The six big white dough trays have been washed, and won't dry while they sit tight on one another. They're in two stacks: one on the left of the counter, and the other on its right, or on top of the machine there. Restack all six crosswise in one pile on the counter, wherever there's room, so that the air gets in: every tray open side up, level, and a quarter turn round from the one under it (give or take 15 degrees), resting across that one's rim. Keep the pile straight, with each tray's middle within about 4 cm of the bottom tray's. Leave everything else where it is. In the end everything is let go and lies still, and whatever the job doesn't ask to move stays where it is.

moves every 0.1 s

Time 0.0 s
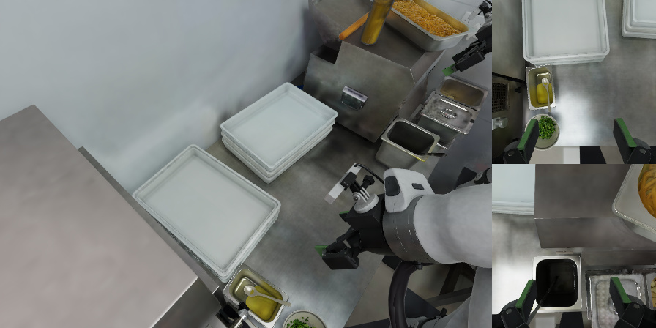C554 R657630439463587533566500575091e761589329 L537636302464589529566502575091e661589216

R493495493500496498460
R486490486499492496460
R471482475499484493460
R458474466498478490468
R441475464498470487479
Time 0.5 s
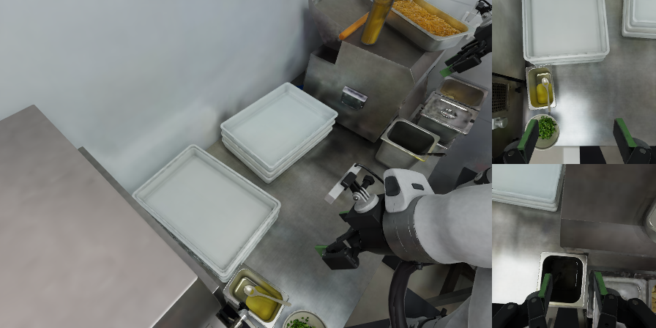C554 R650627432464589528555496583051e761586334 L537636302464589529566502575091e661589216

R427479464497465485489
R416493474497463483500
R410506483497463482500
R408521493498464483500
R408531500498465484500
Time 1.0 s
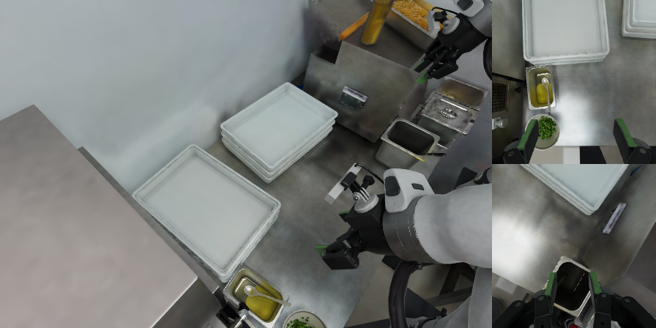C554 R623627422471595514512489599045e747570355 L537636302464589529566502575091e661589216

R409537505499466486500
R409540508500467488500
R410543511501468489500
R411545512501469490500
R412546513502470491500
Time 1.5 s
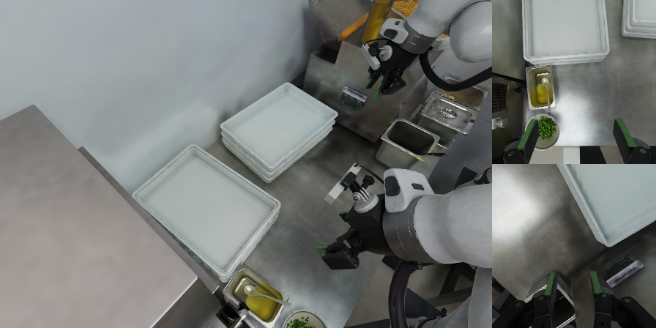C554 R595644423484598507471489595045e715563371 L537636302464589529566502575091e661589216

R412547513502470491500
R414546513503471492500
R416545513504472493500
R426539513504476494500
R435533512505479495500
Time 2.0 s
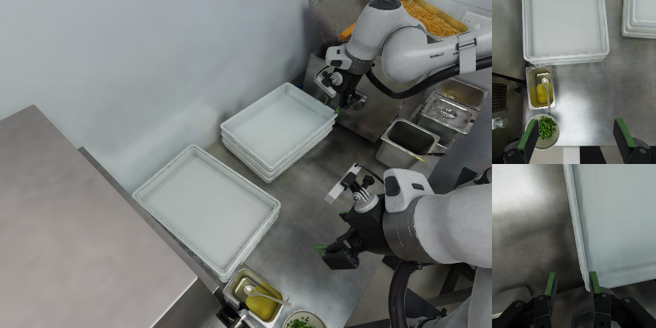C554 R569663425492599506440491580045e685569381 L537636302464589529566502575091e661589216

R455518511504486497500
R472506508503491499500
R485497506502495499500
R492492504501497500500
R496491503
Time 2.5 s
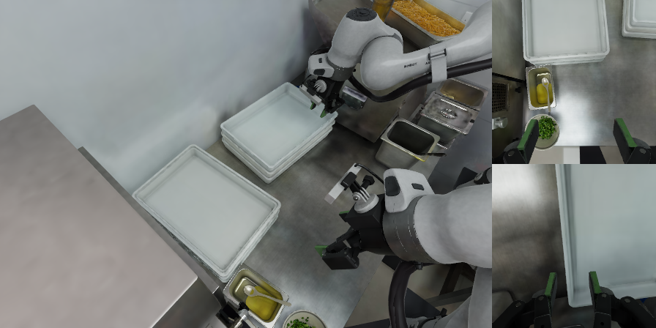C554 R560667427492599507434489574045e676574383 L537636302464589529566502575091e661589216

R498493502
R499496502
R500498502
hold
hold
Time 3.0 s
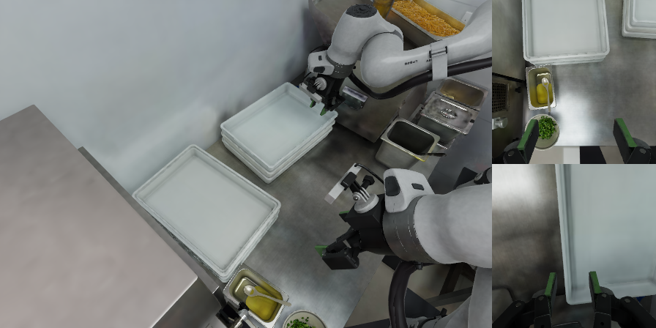C554 R560666428493599507432490573045e676574383 L537636302464589529566502575091e661589216

hold
hold
hold
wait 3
R497513494504500503500
R494525490508500507500
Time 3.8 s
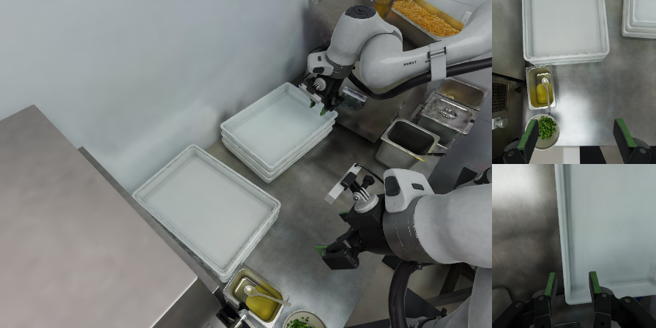C554 R559667428492599509432488572045e675575383 L537636302464589529566502575091e661589216

R490547484512500512500
R490564478515501515500
R494575478513501514500
R498579480510501512500
R500570491505502508500
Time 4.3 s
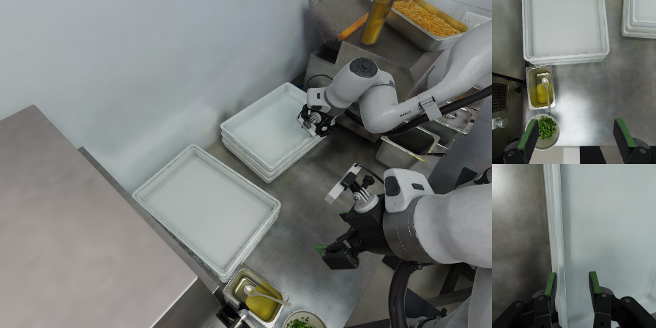C554 R555691422479595524433468567045e671577381 L537636302464589529566502575091e661589216

R498560500502502506500
R497542505501502504500
R496528506501502504500
R496515504501502504500
R495507502501502504500
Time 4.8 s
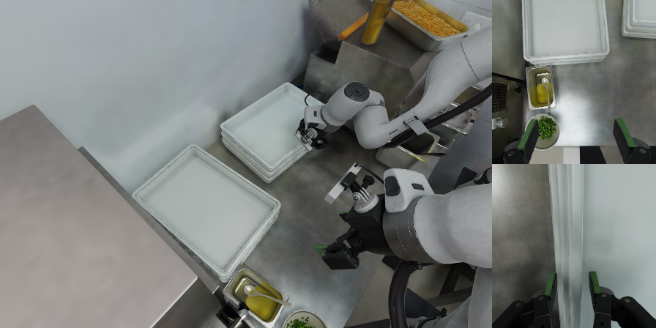C554 R555706423478594525434467567045e664582383 L537636302464589529566502575091e661589216

R495501501501502504500
R496499500501502503500
R497499500501502503500
R497499500501502503500
R498500500501502503460
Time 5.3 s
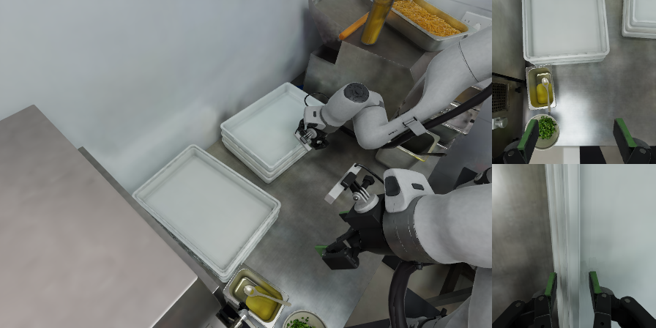C554 R554706423477594526435465568043e663583383 L537636302464589529566502575091e661589216

R498500499500501502460
R500500499500501502460
R501500499500500501469
R502500500500500500479
R503501500500500500483
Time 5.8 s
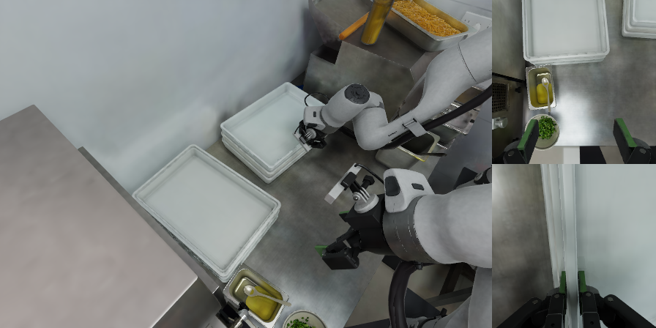C554 R553706423476593527436464568017e663583382 L537636302464589529566502575091e661589216

R503501500500500500483
R503501500500500500483
R503499500
R503498500
R503493500
R503489500
R503481500
R503474500
R503465500
R503457500
R503460500
R503466499
R503475497
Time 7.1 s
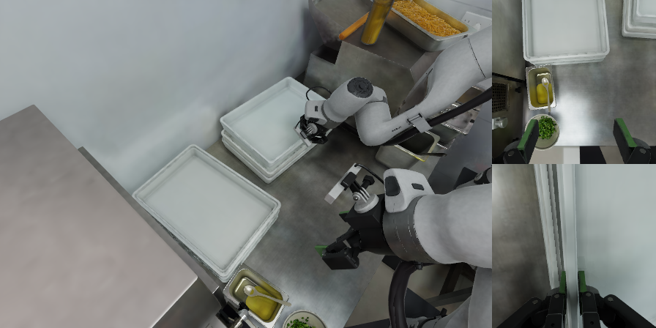C554 R553699424475593528437463568017e666580381 L537636302464589529566502575091e661589216

R503481497
R503485497
R502489498
R502494499
hold
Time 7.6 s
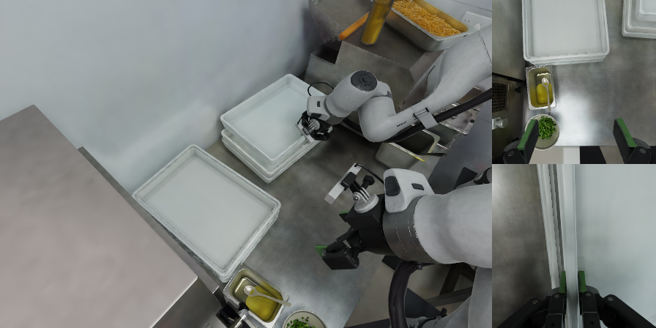C554 R554695423476593527436464568017e669578381 L537636302464589529566502575091e661589216

hold
R499502500
R498502500
R497501500
R497501501
R502499493
R507497485500499500490
R516493471500498500490
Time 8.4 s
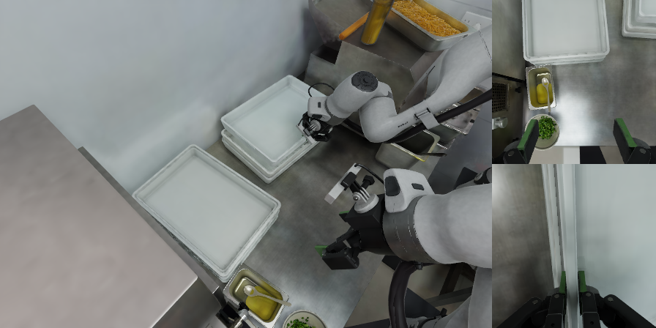C554 R555695421476594526435465568017e670577380 L537636302464589529566502575091e661589216

R525488459500497501490
R536483445500496501490
R544478436501496502490
R551476431501495502490
R556475429501495502490
